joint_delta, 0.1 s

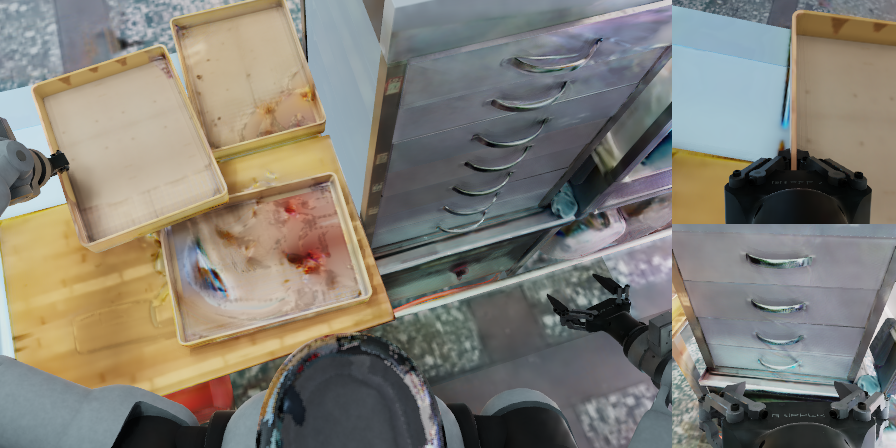R joints -109 65 85 112 14 -26 -66, 295 -460 147, 74 31 -59, 38 -93 -2, 102. L joints 116 27 -42 -81 -143 24 -17, 568 555 154, 47 10 -88, 40 -91 11, 7. Camera 1 13 1232, 37 -2 -93, -3 -100 1

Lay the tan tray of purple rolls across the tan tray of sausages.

L454478522434513486465493
